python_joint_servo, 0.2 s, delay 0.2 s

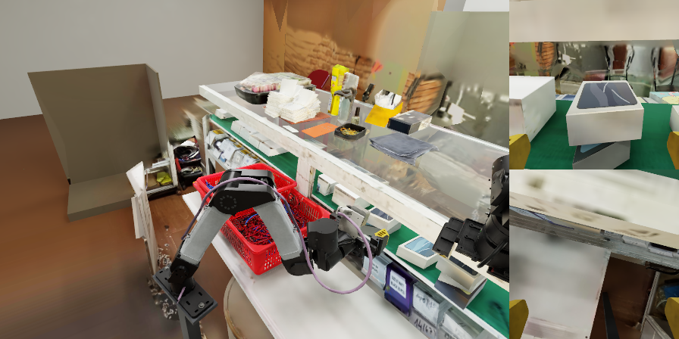R joints 15 78 99 -83 6 13, 278 -253 189, 47 2 -88, 2 -100 -1, 94. L joints -50 120 55 74 -42 7, 411 -4 64, 99 -12 12, -12 -99 -1, 94. Camera -244 -212 579, 62 61 -49, 70 -72 0
right.servo_j([0.269, 1.362, 1.729, -1.455, 0.112, 0.230])
right.gripper.move(0.094)
left.servo_j([-0.868, 2.094, 0.966, 1.288, -0.739, 0.116])
left.gripper.move(0.094)

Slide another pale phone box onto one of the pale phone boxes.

left.servo_j([-0.816, 2.197, 1.096, 1.263, -0.649, 0.112])
